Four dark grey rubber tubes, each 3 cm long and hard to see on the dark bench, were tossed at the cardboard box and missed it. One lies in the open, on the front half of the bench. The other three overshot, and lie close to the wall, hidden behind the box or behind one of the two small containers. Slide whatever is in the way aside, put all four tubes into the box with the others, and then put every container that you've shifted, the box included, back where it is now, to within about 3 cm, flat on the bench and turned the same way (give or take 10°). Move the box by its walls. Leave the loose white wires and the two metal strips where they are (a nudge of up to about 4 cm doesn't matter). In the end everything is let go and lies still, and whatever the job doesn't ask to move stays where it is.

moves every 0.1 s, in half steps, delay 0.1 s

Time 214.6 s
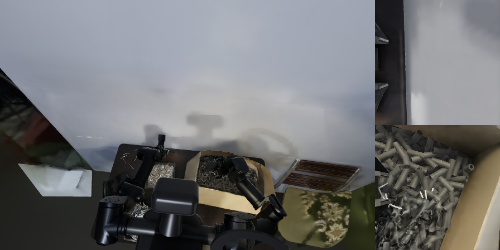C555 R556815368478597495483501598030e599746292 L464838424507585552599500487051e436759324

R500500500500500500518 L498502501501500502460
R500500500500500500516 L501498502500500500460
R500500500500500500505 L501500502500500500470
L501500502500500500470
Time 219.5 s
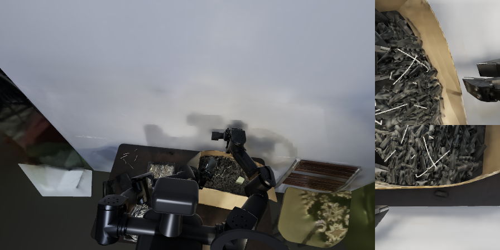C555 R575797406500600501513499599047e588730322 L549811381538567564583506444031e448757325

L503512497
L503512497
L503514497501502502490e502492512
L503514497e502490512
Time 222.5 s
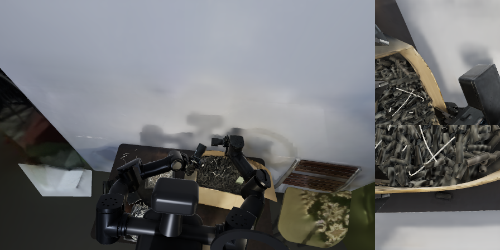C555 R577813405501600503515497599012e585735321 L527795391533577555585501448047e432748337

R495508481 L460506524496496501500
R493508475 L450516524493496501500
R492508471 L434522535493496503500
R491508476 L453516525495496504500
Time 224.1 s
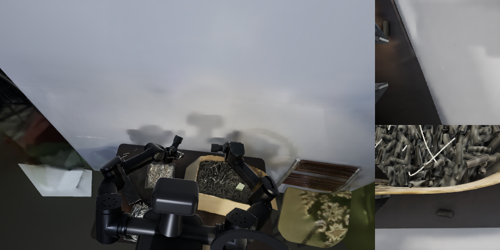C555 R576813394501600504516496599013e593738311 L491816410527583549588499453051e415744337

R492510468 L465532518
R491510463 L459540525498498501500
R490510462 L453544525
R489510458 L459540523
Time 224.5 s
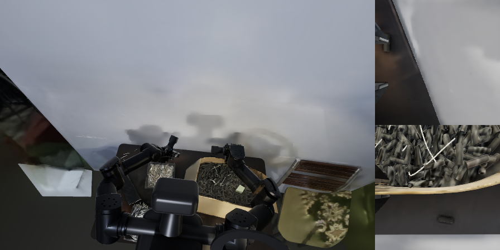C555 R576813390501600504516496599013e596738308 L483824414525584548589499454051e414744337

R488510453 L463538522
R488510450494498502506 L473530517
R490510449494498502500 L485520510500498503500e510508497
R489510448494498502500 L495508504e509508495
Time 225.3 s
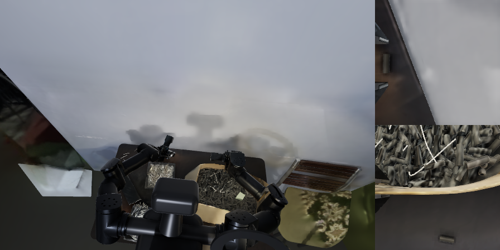C555 R575813379502600505515495599012e601739300 L478830418524584549589501455051e416745337

R488510463493500503500
R488510469494500502500
R490510475494498502500
R490510475494498502500
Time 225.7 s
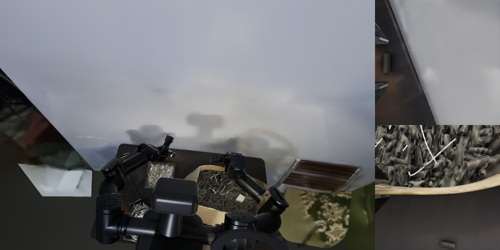C555 R575813376501600505516495599012e602740298 L478830418524584549589501455051e416745337

R490510472494498502500
R489510470494498502500
R489510470494498502500
R488510476494498502500
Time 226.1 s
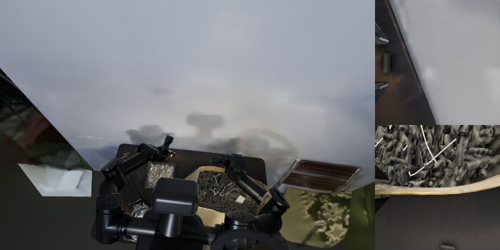C555 R574813374502600505516495599012e602740297 L478830418524584549589501455051e416745337

R489510480494498502500
R491510482494498502500
R491510482494498502500
R491510482494498502500
R491510482494498502500
R491510482494498502500
R491510482494498502500
R491510482494498502500 L505510509
R491510482494498502500 L509522518500504500500
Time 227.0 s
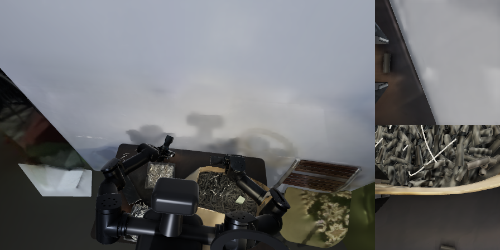C555 R574813374502600505516495599012e603740296 L478832419525584548589500454051e419745337

R491510482494498502500 L512528524
R491510482494498502500 L509530524
R491510482494498502500 L507526515
R491510482493498503500 L503518507
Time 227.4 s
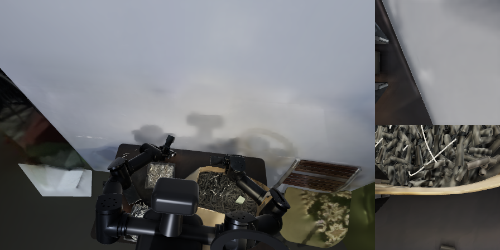C555 R574813374502600505516495599012e603740296 L480837422525584548588500453051e424745339

R495504491493498503528 L501508504501502502460
R500500500494500502528 L500502503501502502460
R502482506497500500519 L498486501502500499460
R498462507500500500505 L496474498502500499470
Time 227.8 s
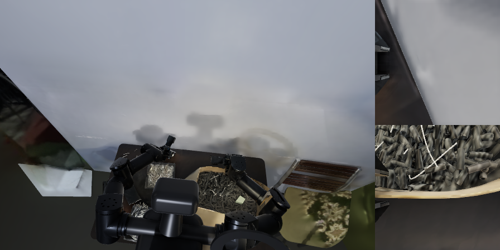C555 R574812373500600501515499599038e603739297 L480837422525584548588501453030e425745339

R491436520504502505500 L518448478501504502470
R488418533505504509500 L544430462501510502470
R484446557508510514500 L559432458502514499490
R480486570510514515500 L547442462503512500490
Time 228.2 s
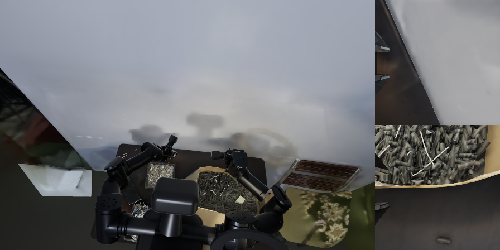C555 R572801381494600504521497598039e602737301 L487825415527584547585502448030e419744338

R474510570507514518500 L541448465501510502490
R481504543504508512500 L527468479500506500490
R487514541506510511493 L527468479503508500490
R482528551508514514493 L532460469503510503490
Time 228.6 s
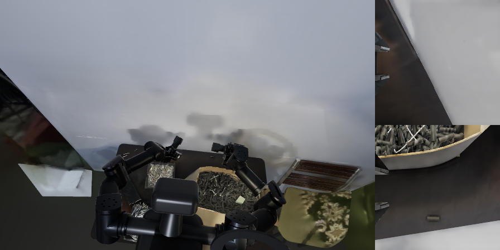C555 R569803390487599508527496596037e597740305 L492819410527585546583504444030e418744338

R477536557508516517495 L546450461501514502490e503504497
R482522532506508511500 L529466479502510499490e505506496
R485526530506510511500 L531468475502510499490
R481538541508514514500 L533466461501512502490
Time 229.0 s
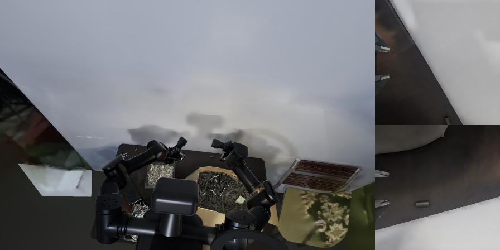C555 R566809399479597516536492593033e591743309 L498812403530585544578505438030e418744338

R477550544508516517500 L546454455501516502490
R482530525506510511500 L530468476501510502490
R485530520505510509500 L530470476503510500490
R483538527508512509500 L534466462501514502490
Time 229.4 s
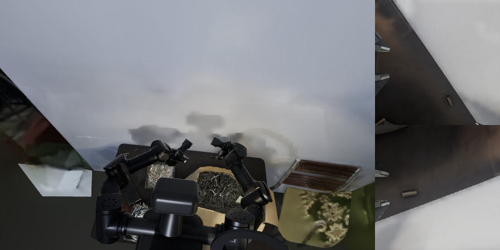C555 R563817407473593524546490588033e584747311 L506805395532585541572506431030e420743339

R480548526507514512500 L548458451503518500490
R484530515505508509500 L530470473503512500490
R488524507502506506500 L529476469501514502490
R488526510505506506500 L535474457503518503490
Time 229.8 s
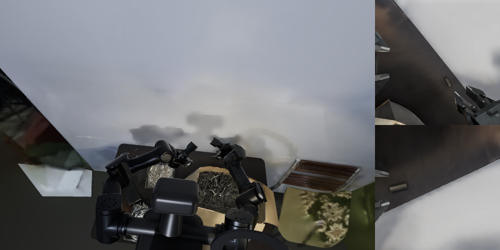C555 R561823410471591529552489585033e580749313 L511800389535585539566507425030e422743340

R483534508503506507500 L547466444501522502490
R490524503501504504500 L528480467501512502490
R493512501501502504500 L528482467503512500490
R494508502 L535484451501520502490
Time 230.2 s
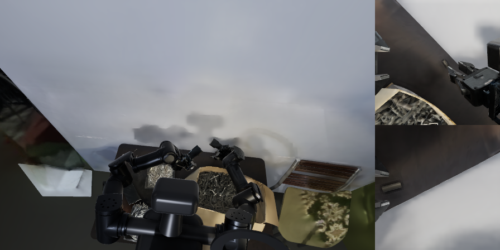C555 R559827411468589532554489583033e577750313 L519795380538585535555509417030e426742341

R494512499501504502500 L546478440501524502490
R493508501 L528484465501514502490
R493504501 L527492463501516502490e511482514
R496500501 L534498450503520503490e515480516
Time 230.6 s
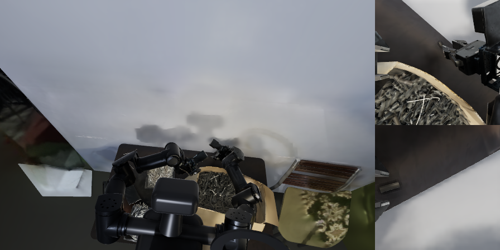C555 R559829411469589533556489582033e576750313 L524793372541586530546509412030e430741342

L542496438503524503490
L541508436501524502490
L538518439501524502490
L535524436501524502490
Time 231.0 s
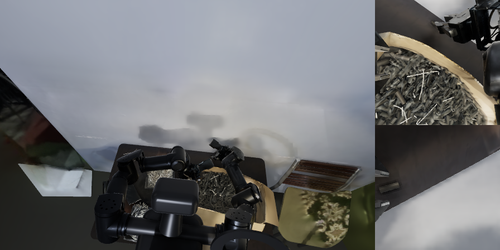C555 R559829411469589533556489582033e576750313 L533795360545586524531511406030e434740344

L532534441500522500490e520496502
L529544446500520500490e517498502
L521546455501518502490
L513530469501510502490
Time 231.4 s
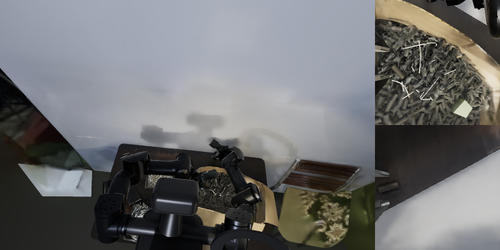C555 R559829411468589533556489582033e576750313 L539802349548586518517511402030e438740343

L508530478501506502490
L508532481
L505534478498506501490
L505526483
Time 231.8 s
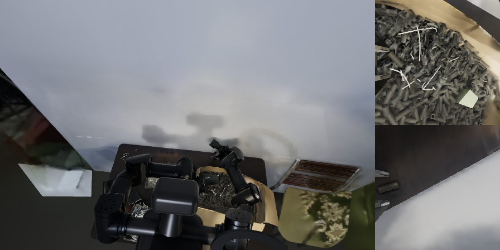C555 R559829411468589533556489582033e576750313 L541808345548586516513511402030e440741342

L504520489
L502518490500502500490
L502516490
L501512492
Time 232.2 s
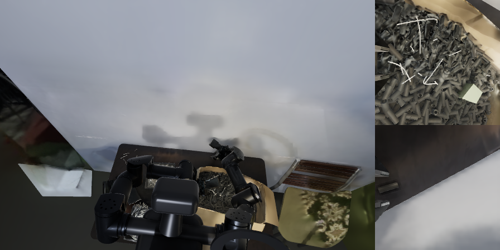C555 R559829411468589533556489582033e576750313 L541811344548586516512511401030e440742341

L504510492500502500490
L504512492
L502512493500502500490
L501508494
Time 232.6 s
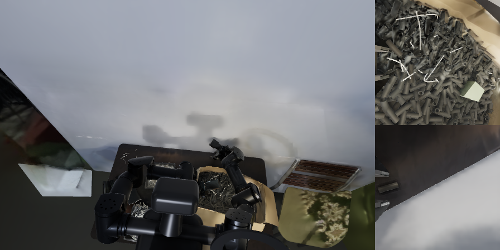C555 R559829411468589533556489582033e576750313 L542813343548586515511511401030e441743341

L500504497
hold
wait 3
R494514505
R488526510
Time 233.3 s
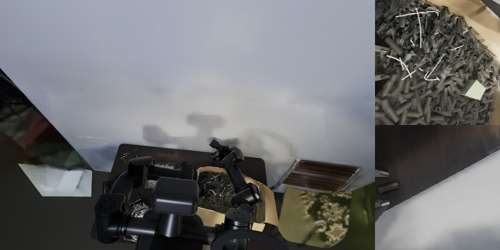C555 R558831412468589533556489582033e574750315 L542814342548586515511511401031e441743341

R483534514
R483536517
R489528512
R498520507
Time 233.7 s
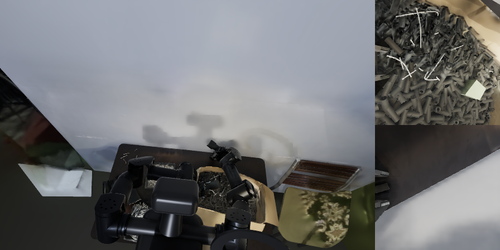C555 R555837414468589533556490582033e568748319 L542814342548586515511511401031e441743341

R502508506500500500467 L500500500500502500518
R501502502500500500467 L500500500500502500518
R503500500499500498478 L498500501500500500515
R503502497499500498492 L500498503500500500505
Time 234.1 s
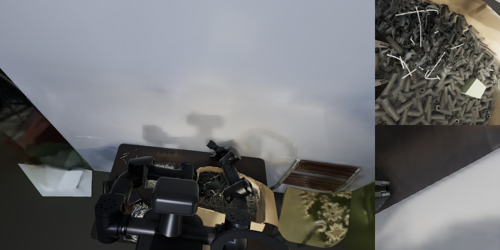C555 R555838415468589533556490582008e566747321 L542814342548586515510511401046e441743341

R504502499499500498492 L500498500
R503502500500498500492
hold
R505494496 L497482503
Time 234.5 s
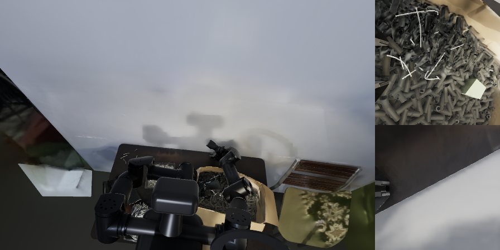C555 R555838415467589533555490583008e567747321 L542814342548586515510511401047e441742341

R505488496 L494466505
R507468489497498497492 L482436525500500503500
R510452484495498497492 L469416538499500506500
R514430476492494496492 L454416558501500507500
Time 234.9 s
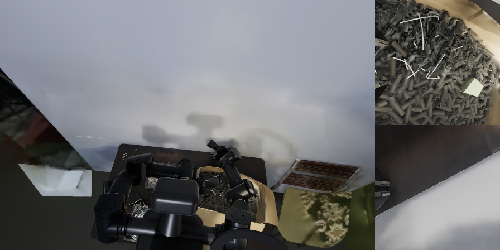C555 R556832413468590530555491583008e572748318 L538803345546588513509509401047e438738344

R515420465488490494492 L440430563499500508500
R515424465488488492492 L437458559500500510500
R511434463488488492492 L443478551500500510500
R510438461485488491492 L443490541498502510500
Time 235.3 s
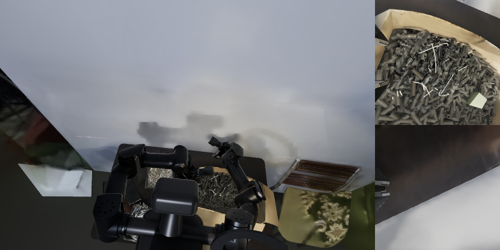C555 R558816403471594517547499588008e582747313 L524794356539591510508508401047e431728350

R507456479492492493492 L463494530499502506500e477454519
R505458478492492493492 L460502530501502507500e477454516
R506454457485488491492 L447510533499502511500
R506444454487486490492 L437512543500500513500
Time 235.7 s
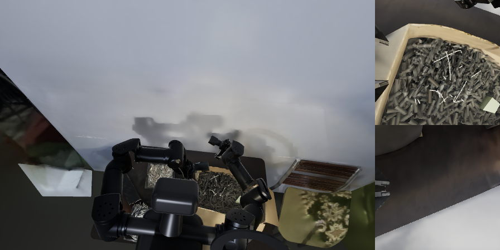C555 R559807395475597506541505591008e587743312 L516794362534594508506506400047e426722352

R506462472494490492492 L459508528500500510500
R504470466494490489492 L457512527499502508495
R503468446490488488492 L450518530498504510495e478470505
R500464439490486488492 L438522537499502511500
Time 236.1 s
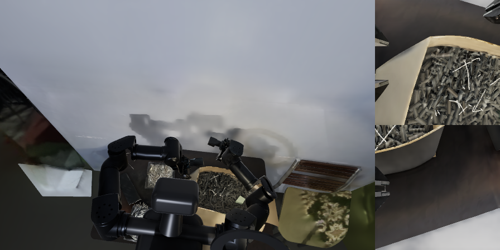C555 R560800386482598498534509594008e592740310 L506797367528596506503505400043e422717353

R504476461494492492492 L460512527502500509500
R501490456498492491492 L457516527500500510500
R500498439498490488492e534480478 L450522530498502510500
R494504423497486487492e537478476 L438528537499502511500
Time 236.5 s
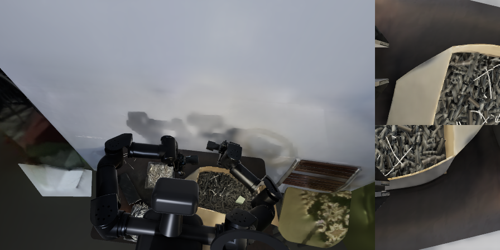C555 R559798375489599495529509595008e598737307 L497801373522597505502505400043e419714354

R502500455498490488492 L460518524499500508500
R500518462504494492492 L462518523499502508500
R499536454507494492492 L451522529499504508500
R494552435505492491492 L439528536499502511500
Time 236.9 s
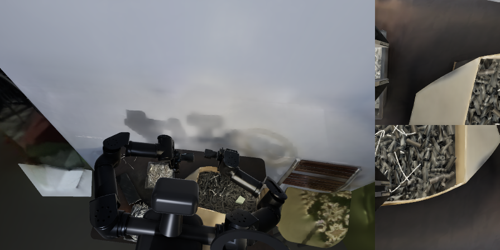C555 R559801368495600497525504597008e601736303 L490804377518598504499504400043e417711354

R498534456502496493492 L459520523499500508500
R497542464500498497492 L462518523499502508500
R500556472505498496492 L451524529499504511500
R497568461505498496492 L440528538500502513500
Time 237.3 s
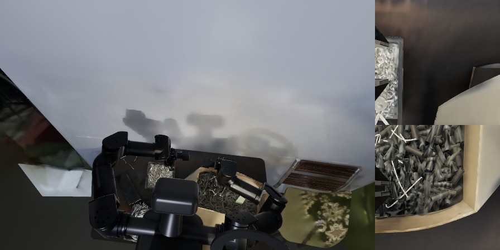C555 R559810361499600502523499597008e602739298 L481808383511599502497502400043e416710354

R496546470 L460518524499502508500
R496522483 L466514522499502508500
R497504497 L465514523499502508500e496506498
L465514523501502507500e495506497
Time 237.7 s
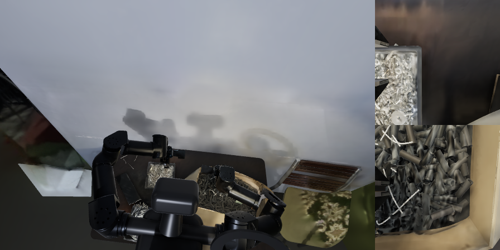C555 R559816358500600502522498597008e601742294 L473812388505600502495502400043e416709354

L471514515498500504500
L476510514498500504500
L478506515
L483504511501502504500
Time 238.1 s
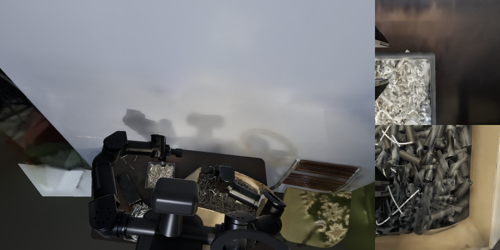C555 R559816358500600502522498597008e601742294 L468813391503600501494501400043e416709353

L485504510
L489502509
L491502508
L489502509500500503500
